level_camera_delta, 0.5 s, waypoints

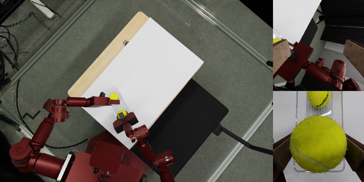R -87 1427 4, -22 89 40, 87 0 49, 60. L -122 1198 71, 83 55 1, 55 -83 4, 74. Camera 1535, 0 99 11, 100 0 0

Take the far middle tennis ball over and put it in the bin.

R501520500500500500460 L502502500499500501500
